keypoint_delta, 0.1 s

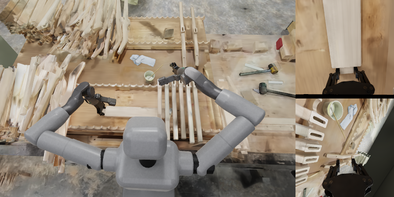R 154 885 730, -21 64 74, -46 -73 50, 34. L -312 1100 532, 17 98 -1, -5 0 -100, 40. Camera 1117, -1 87 50, 100 1 0

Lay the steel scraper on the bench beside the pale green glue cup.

R503494496496497503502503500 L500500500500500504499500495
